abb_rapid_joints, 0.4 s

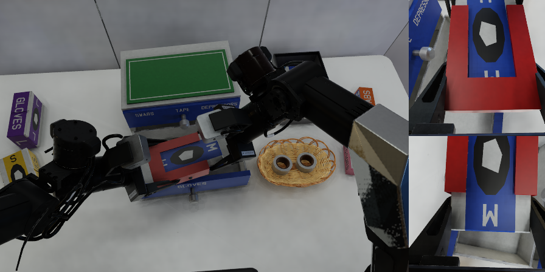R joints 31 121 -104 54 39 -73, 297 -28 155, -9 67 -74, 94 29 15, 71. L joints -32 96 -42 -22 -34 28, 273 50 155, 31 -84 -45, -95 -26 -16, 76. Camera 43 -8 686, 47 -2 -88, -5 -100 0
T_ROB_R: MoveAbsJ [31.0,120.5,-103.8,54.1,39.2,-72.9], vmax, fine, tool0;
T_ROB_R: g_MoveTo 70.9;
T_ROB_L: MoveAbsJ [-32.3,95.5,-42.3,-21.5,-33.9,28.5], vmax, fine, tool0;
T_ROB_L: g_MoveTo 75.6;

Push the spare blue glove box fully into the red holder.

T_ROB_R: MoveAbsJ [32.0,120.8,-104.3,54.0,38.0,-70.8], vmax, fine, tool0;
T_ROB_R: g_MoveTo 56.5;
T_ROB_L: MoveAbsJ [-32.4,95.2,-42.1,-21.0,-33.0,28.3], vmax, fine, tool0;
T_ROB_L: g_MoveTo 64.2;
